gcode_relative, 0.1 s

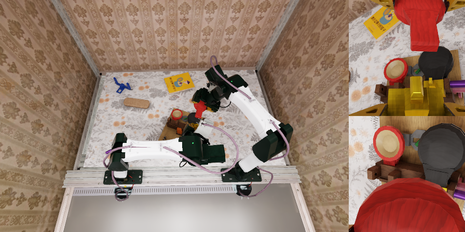R 293 -104 243, 21 39 -90, -28 -85 -44, 67. L 148 -57 279, 87 -8 -49, -29 -88 -37, 33. Camera -169 16 958, 49 2 -87, -1 -100 -3

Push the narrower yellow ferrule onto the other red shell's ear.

T1 G91 G1 X0.0 Y0.0 Z0.0 A0.0 B0.0 C0.0 S27.1
T2 G91 G1 X3.6 Y-1.5 Z-2.0 A0.2 B0.2 C0.1 S0.0
